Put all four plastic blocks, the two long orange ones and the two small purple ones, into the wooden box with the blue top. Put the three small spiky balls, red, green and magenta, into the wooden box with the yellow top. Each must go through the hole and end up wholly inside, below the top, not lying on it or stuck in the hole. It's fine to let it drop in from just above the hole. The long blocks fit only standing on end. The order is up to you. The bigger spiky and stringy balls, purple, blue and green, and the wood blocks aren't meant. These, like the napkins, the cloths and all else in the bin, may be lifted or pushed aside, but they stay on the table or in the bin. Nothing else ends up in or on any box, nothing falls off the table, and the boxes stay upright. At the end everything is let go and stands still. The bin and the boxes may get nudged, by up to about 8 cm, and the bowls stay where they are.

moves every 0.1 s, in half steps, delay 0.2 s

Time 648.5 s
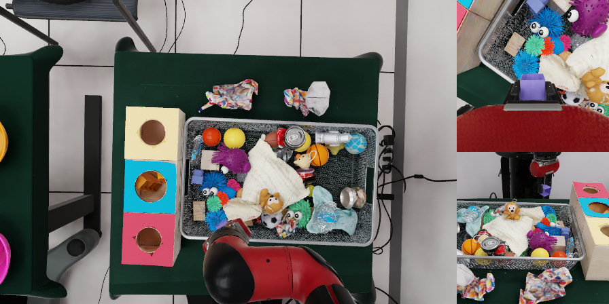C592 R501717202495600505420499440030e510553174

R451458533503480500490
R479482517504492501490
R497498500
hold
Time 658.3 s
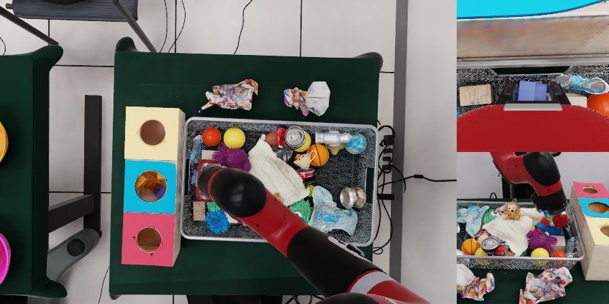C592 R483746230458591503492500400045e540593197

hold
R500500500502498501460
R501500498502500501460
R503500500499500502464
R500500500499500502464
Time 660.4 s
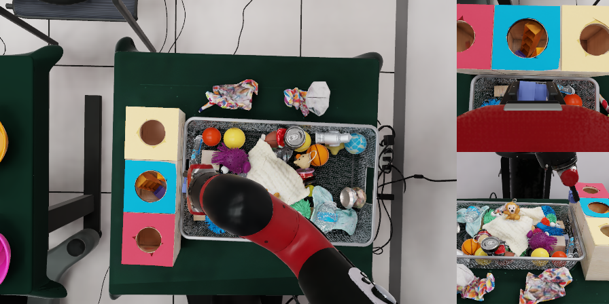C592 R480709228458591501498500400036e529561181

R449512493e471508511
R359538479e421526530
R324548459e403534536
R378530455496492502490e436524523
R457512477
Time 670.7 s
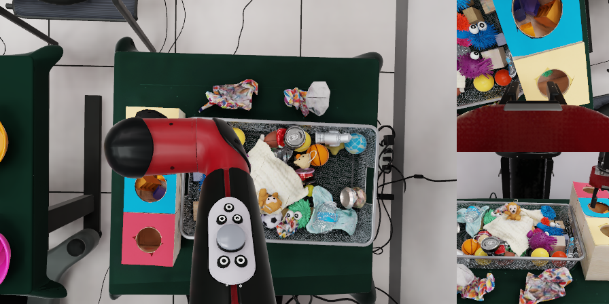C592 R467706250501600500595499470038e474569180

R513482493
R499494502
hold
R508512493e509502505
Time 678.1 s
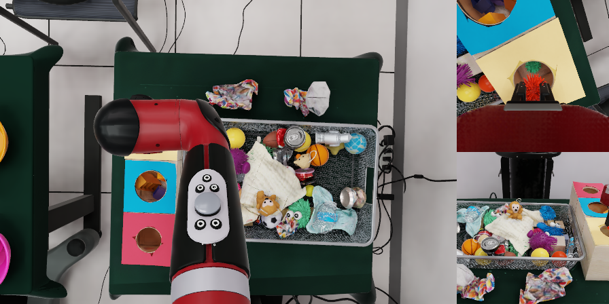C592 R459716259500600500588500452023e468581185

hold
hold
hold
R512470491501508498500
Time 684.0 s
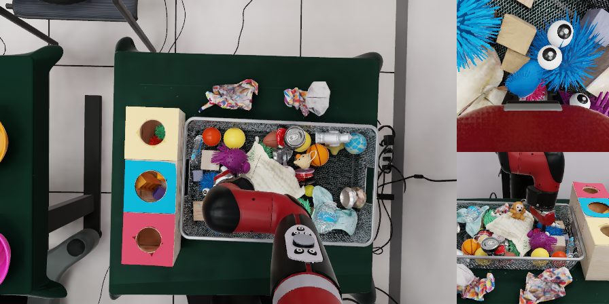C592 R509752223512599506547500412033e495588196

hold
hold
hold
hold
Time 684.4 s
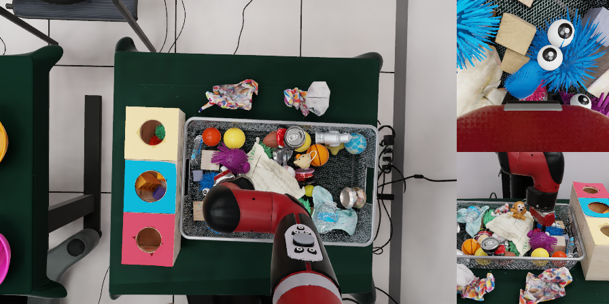C592 R509753224512599506547500412033e495589197

hold
hold
hold
R500500500500500500467
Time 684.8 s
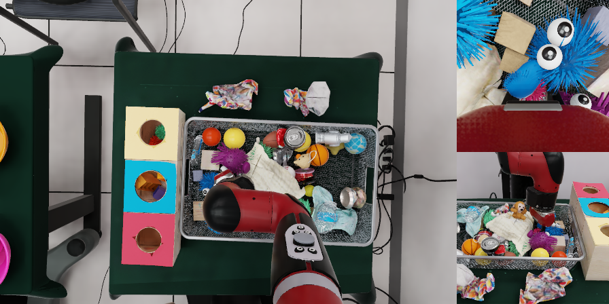C592 R509753224512599506547500412033e495589197

R500500500500500500467
R500500500500500500481
R500500500500500500487
R500500500500500500487
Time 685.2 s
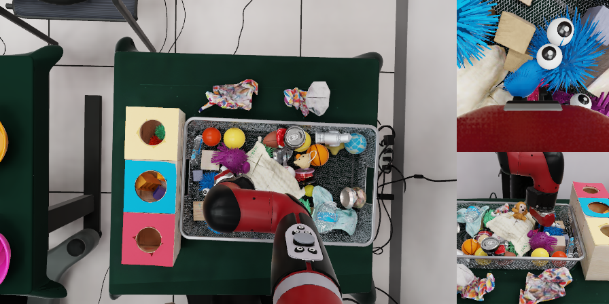C592 R509753224512599506547500412013e495589197

R500500500500500500487
R495458496
R489416494
R479394504
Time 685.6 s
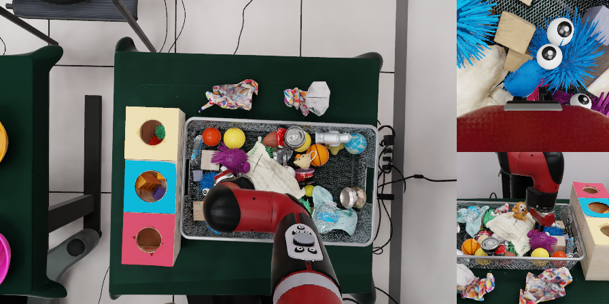C592 R509752223512599506547500412013e494587196

R469394514
R450410532
R435426548
R426432556
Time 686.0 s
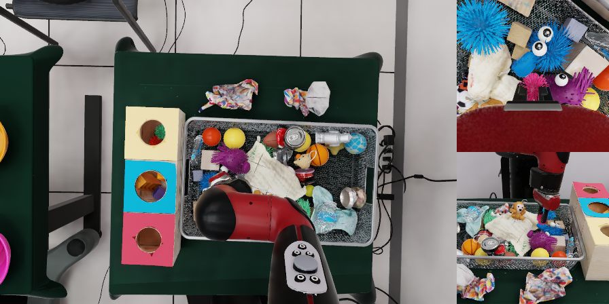C592 R506734224512599505546499411013e490574188

R424432558
R426432559
R426434559
R424434558
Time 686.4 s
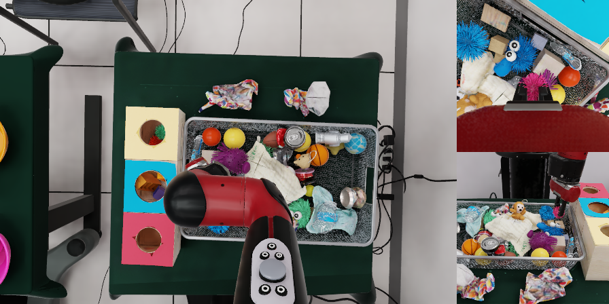C592 R494723232512599505546499411013e480568182

R424434558
R452458536
R479482514
R498496499
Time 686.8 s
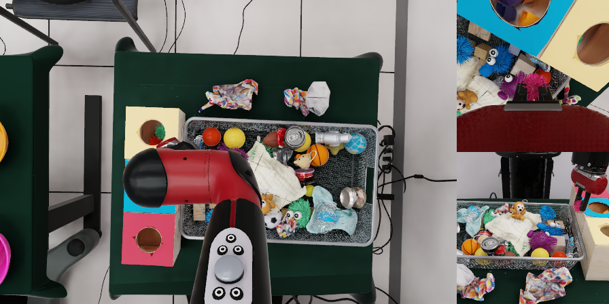C592 R480710244512599506546500411013e469566176

R500498497
hold
hold
hold
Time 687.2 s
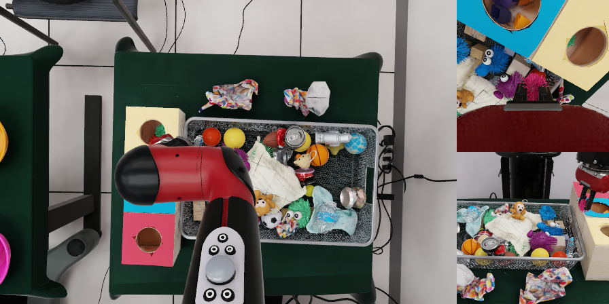C592 R478709245512599506547500412013e467567175

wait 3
R490504510e496508505
R461516533e489528517
R428530560e479554530
R402540570e473572537
R405540563e474570533
R431532543e480552522
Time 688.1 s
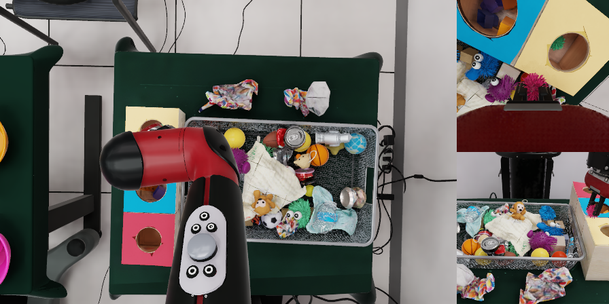C592 R473710250513599506545499411013e465570177

R465518518e491528511
R489508504
R496504502
R496504502
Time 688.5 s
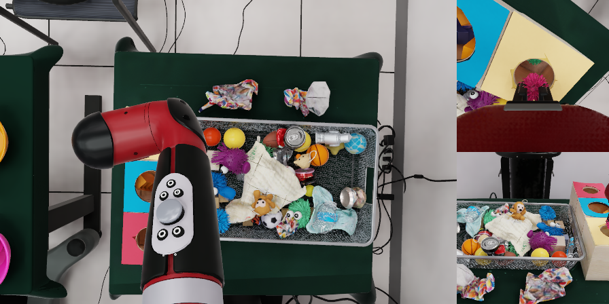C592 R460716259513599506547500412013e462580182

R497504500
hold
hold
hold
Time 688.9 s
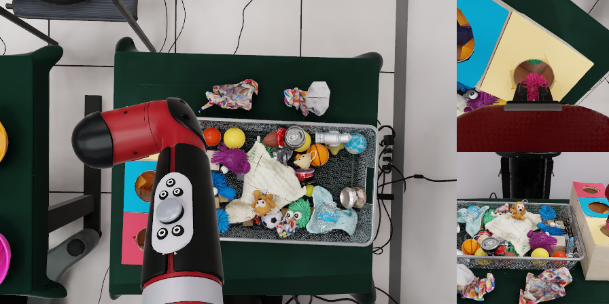C592 R460716259512599506547500412013e462580182

hold
R502500501500500500533
R500500500500500500533
R499500502500500500525
R499500502500500500507
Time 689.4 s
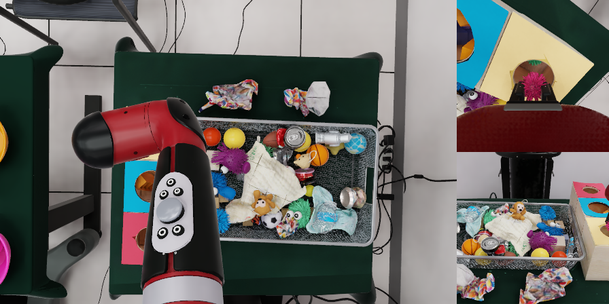C592 R460716259512599506547500412030e462580182

hold
hold
hold
R522466484
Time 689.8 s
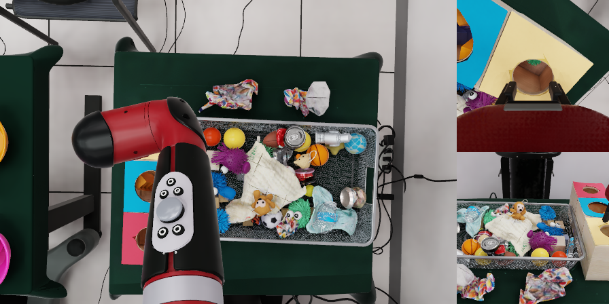C592 R460716259512599506547500412045e462580182

R543432470
R568414462
R579416458
R588422449
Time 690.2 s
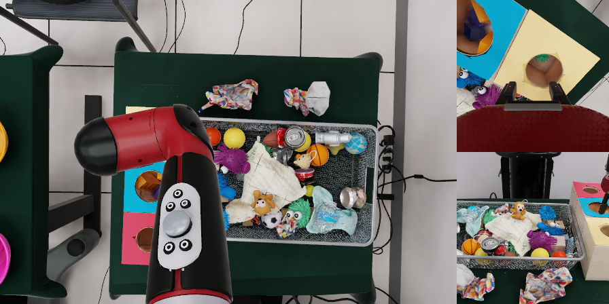C592 R464709255512599506548499412045e465573179

R588422449
R587422451
R587424451
R556452470
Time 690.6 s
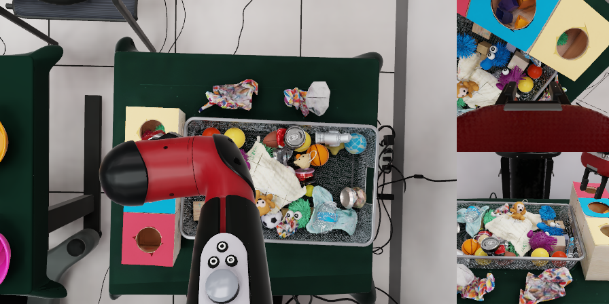C592 R478695245512599506548499412045e472558170

R526478490
R504496498
hold
hold
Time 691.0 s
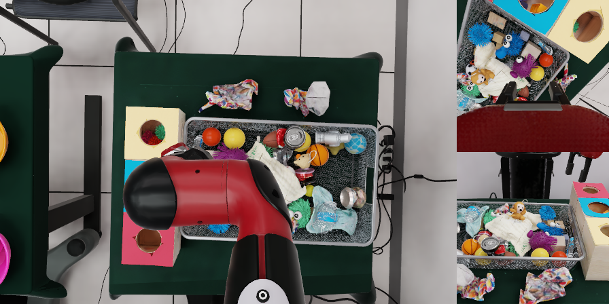C592 R487688240512599506547500411045e477551164

hold
hold
hold
hold
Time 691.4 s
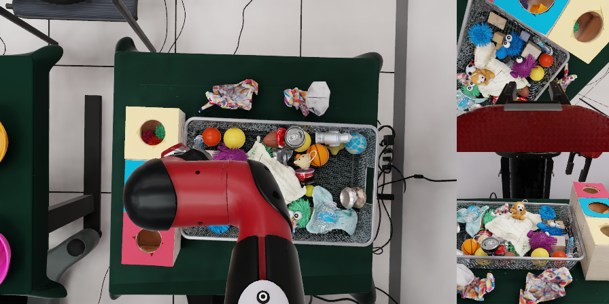C592 R487688240512599506547500412045e477550164

hold
hold
hold
hold
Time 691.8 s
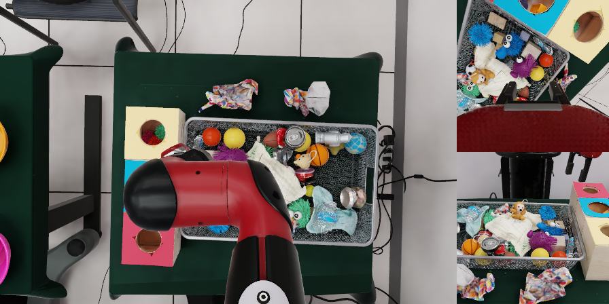C592 R487688240512599506547500412045e477550164

hold
hold
hold
hold
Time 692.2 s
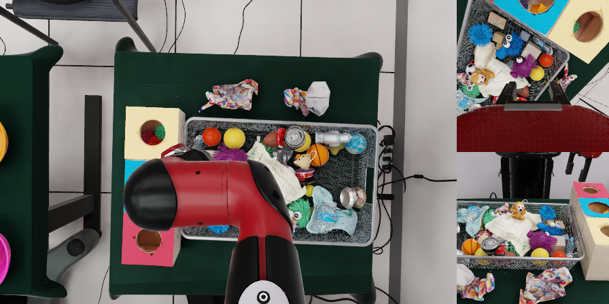C592 R487688240512599506547500412045e477550164

done
